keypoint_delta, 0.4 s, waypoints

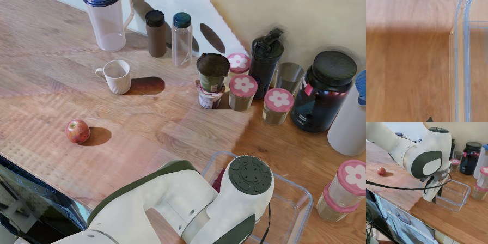R 123 824 291, 5 99 10, 50 -11 86, 42. Camera 882, 0 81 59, 100 0 0

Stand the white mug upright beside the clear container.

R478454528494500494504502498
